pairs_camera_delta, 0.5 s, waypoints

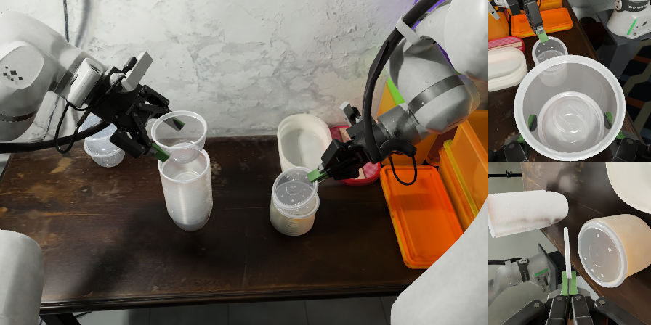R 152 30 896, -84 50 22, 48 50 72, 4. L -133 -39 797, 77 53 35, -21 73 -66, 79. Camera 829, 1 -67 -74

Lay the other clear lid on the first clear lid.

R: position x=+0 y=+0 z=+3 rotation rx=+1.1 ry=+0.3 rz=+0.9 grip=-4 | L: position x=-1 y=+0 z=+1 rotation rx=+0.0 ry=-0.5 rz=+0.3 grip=-34
